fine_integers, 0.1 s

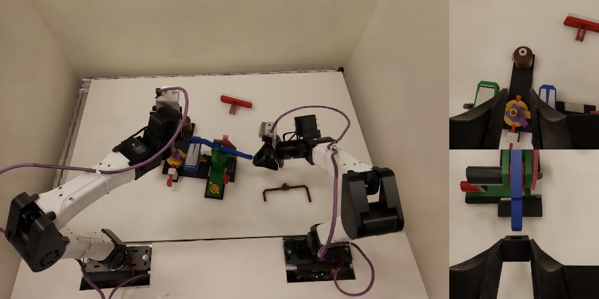R 279 -141 111, 17 89 -43, 98 -18 1, 28. L 348 119 235, 92 -4 -40, -6 -100 -3, 26. Camera -169 -24 945, 51 -1 -86, -4 -100 -1
27917,-14071,11102,-16925,-14118,-10741,2824,34772,11896,23497,26258,-1044,17184,2635

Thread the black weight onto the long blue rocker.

27940,-14100,11070,-16955,-14126,-10738,1440,34765,11884,23486,26242,-1020,17195,2682
